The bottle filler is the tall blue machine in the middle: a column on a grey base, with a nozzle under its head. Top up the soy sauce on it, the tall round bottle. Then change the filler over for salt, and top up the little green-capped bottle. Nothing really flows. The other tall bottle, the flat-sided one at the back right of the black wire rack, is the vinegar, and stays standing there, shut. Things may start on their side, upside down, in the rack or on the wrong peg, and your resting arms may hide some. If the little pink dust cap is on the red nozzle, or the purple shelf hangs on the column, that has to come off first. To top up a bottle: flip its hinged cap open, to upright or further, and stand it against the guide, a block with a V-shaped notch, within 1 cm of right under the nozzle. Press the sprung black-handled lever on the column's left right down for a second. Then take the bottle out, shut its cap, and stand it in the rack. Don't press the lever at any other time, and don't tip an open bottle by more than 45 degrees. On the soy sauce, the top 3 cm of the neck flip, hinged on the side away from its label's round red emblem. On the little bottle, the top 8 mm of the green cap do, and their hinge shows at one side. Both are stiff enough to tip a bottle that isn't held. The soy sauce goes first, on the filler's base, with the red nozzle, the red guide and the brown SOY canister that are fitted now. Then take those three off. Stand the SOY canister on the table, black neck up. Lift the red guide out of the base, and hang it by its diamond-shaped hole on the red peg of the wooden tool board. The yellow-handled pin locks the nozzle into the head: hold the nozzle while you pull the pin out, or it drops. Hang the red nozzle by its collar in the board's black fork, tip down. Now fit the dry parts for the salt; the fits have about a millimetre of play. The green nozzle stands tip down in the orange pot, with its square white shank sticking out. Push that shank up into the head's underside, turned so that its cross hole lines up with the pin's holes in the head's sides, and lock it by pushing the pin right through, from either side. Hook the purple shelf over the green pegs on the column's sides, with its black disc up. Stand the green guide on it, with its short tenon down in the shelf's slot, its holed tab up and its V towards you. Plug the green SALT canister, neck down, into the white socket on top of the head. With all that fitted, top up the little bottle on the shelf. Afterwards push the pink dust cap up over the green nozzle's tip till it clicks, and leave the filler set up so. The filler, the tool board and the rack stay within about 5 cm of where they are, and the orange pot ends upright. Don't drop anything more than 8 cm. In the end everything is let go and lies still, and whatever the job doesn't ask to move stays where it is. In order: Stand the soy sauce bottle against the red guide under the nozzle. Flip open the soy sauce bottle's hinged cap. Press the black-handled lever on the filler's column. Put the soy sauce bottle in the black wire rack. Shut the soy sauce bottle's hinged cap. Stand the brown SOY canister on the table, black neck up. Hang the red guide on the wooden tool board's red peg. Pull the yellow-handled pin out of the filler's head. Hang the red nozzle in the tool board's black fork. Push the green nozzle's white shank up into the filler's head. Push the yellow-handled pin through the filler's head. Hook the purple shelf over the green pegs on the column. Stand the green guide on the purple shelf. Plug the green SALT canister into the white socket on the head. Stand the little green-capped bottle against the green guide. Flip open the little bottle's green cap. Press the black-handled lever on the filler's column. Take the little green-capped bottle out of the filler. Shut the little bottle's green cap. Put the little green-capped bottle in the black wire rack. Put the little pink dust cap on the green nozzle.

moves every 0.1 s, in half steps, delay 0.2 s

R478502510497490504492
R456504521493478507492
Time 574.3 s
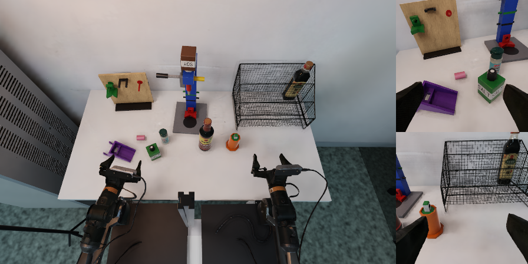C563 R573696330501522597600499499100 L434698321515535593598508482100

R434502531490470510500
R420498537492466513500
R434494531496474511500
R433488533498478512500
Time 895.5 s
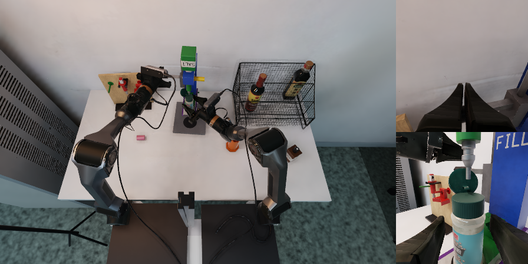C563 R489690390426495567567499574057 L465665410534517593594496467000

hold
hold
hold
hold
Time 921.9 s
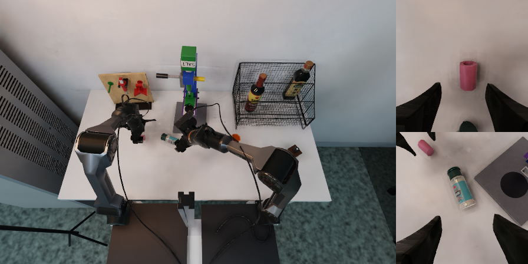C563 R484711351463585538569497572065 L431730363500600501496499600054

L498488510
L499492506
L500494502
hold
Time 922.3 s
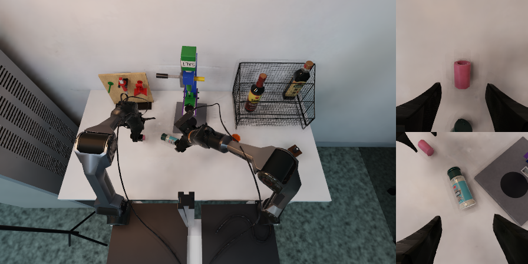C563 R484711351463585538569497572065 L431728365501600504496497600054

hold
hold
hold
R514476502501488496500 L531500495499508494512
R528450505501478494500 L560498492496516487512
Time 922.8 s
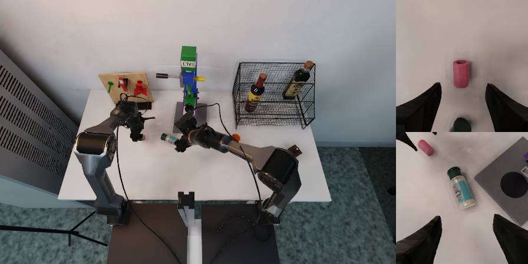C563 R484711351463585538569497572065 L431728365501600504496496600054

R537430507501468494500 L583494490495524481506
R543416508501464496500 L595494488494528479500
R540422505498466498500 L590496487493526481500
R540424501498464500500 L590500485493526481500
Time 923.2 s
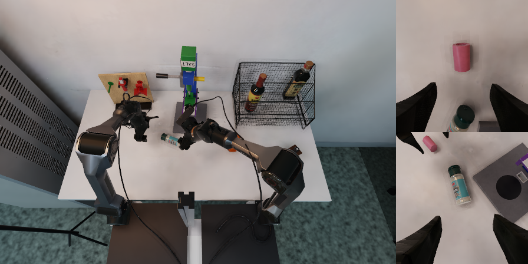C563 R489702352461587532555494583065 L443726365511599502505497600065

R541428499498464502500 L590504483493526481500
R537436498500468502500 L578506485493524483500
R531442497499470504500 L569508486495522485500
R527450497499474504500 L559508488494520487500
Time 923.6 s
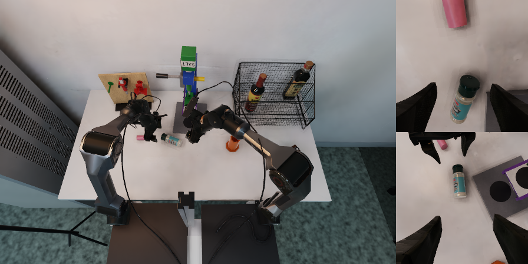C563 R495692353457587523539495592065 L456725364521598499517497598065

R523456496499476504500 L551508487494516489500
R517464495499482504500 L541510489495514491500
R513468494501486504500 L532510489495512493500
R513470496501488506500 L528512491495512493500
